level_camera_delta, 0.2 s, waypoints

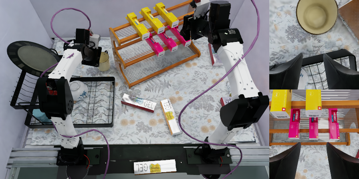R 216 603 653, -42 43 80, 89 1 46, 52. L -230 818 640, 13 83 54, 97 -1 -23, 41. Camera 941, -2 86 50, 100 2 0

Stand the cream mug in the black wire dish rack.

R500500500500500500501 L500497507503494499499
